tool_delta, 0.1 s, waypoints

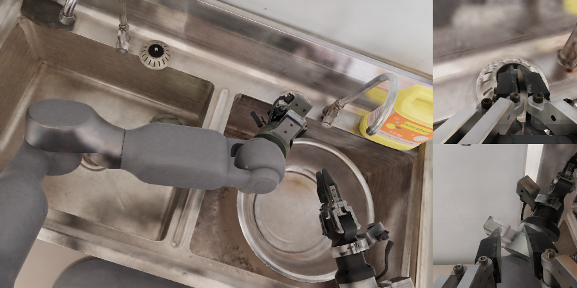R 335 665 160, -25 1 97, 11 99 2, 27. L 363 817 377, 51 50 70, 81 0 -59, 6. Camera 863, 18 94 30, 98 -19 0

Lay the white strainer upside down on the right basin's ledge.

R501499500500500500501 L497499510500500500494
